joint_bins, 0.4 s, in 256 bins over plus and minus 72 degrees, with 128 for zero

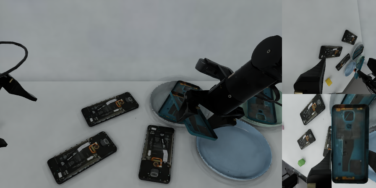R joints 14 109 -76 33 50 -7, 382 -109 102, 13 47 -87, 7 -88 -47, 76. L joints 16 85 -57 -40 53 -13, 341 271 161, 39 -42 -82, 62 -54 57, 100. Camera 27 20 524, 72 -1 -69, -1 -100 0

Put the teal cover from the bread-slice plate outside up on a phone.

135 147 100 163 136 153 168 131 155 106 94 142 129 255
